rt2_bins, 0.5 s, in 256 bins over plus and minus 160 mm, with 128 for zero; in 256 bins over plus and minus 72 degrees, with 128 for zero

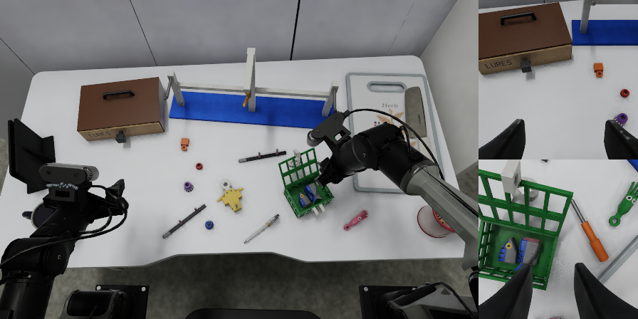R 290 -177 136, 23 18 -96, 62 -78 1, 31. L 223 291 222, 74 -8 -66, -11 -99 0, 61. Camera 3 -5 844, 40 4 -92, 0 -100 -4

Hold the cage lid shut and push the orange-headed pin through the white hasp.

0 146 92 93 127 130 164 177 128 128 128 128 128 128 102
